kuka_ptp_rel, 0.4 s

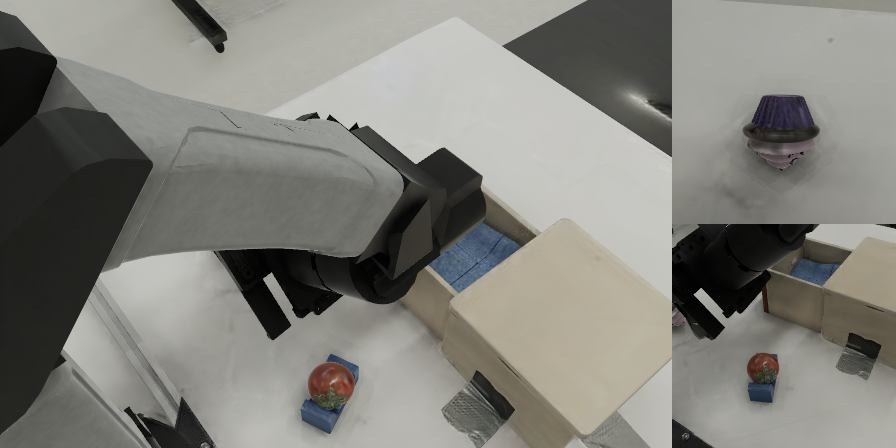R joints 5 88 46 -49 -48 -93, 220 113 58, -7 73 -67, 99 11 1, 74. Camera 65 -168 585, 35 47 -81, 81 -59 0

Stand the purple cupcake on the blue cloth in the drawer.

PTP_REL {A1 0.01, A2 0.26, A3 0.21, A4 -0.01, A5 -0.20, A6 -0.05}
GRIP(73.6)
